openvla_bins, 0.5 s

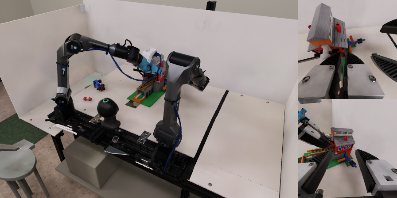R 132 -144 1130, -41 -30 86, 85 -47 24, 70. L 35 -143 1171, 46 24 86, 79 34 -52, 9. Camera 840, 0 -82 -57

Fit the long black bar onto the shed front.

128 128 128 128 128 128 190 128 128 129 129 128 129 64
